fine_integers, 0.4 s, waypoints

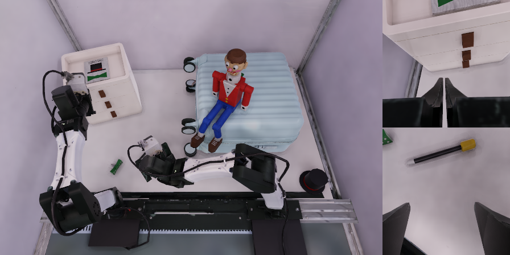R 169 162 91, 65 50 -57, 60 -80 -1, 85. L 354 419 260, 88 23 -41, 19 -97 -14, 0. Camera -198 -24 971, 52 4 -85, 1 -100 -4
16932,16184,9111,-24132,-8031,-12538,8452,35372,41860,25987,-24665,-1325,-15627,0

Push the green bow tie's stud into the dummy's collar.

16998,29877,7217,-19225,-11068,-12709,8504,35372,41860,25987,-24665,-1325,-15626,0
